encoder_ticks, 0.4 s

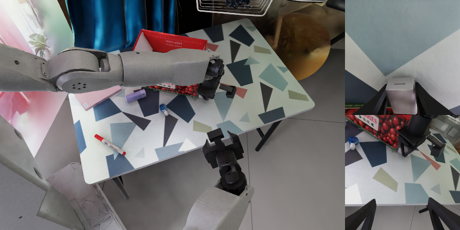R joints -8 -34 20 86 -1 2 45, 612 -178 102, 49 75 -44, 87 -37 33, 73. L joints 48 -8 -25 -26 -62 44 59, 754 21 16, 13 8 -99, -88 -46 -15, 37. Camera 261 -376 869, 32 41 -86, 79 -61 0
1956,1662,2274,3028,2035,2075,2559,73,2595,1955,1765,1753,1348,2553,2720,37

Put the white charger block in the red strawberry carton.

1956,1662,2274,3028,2035,2075,2559,73,2579,1971,1751,1680,1331,2565,2772,21
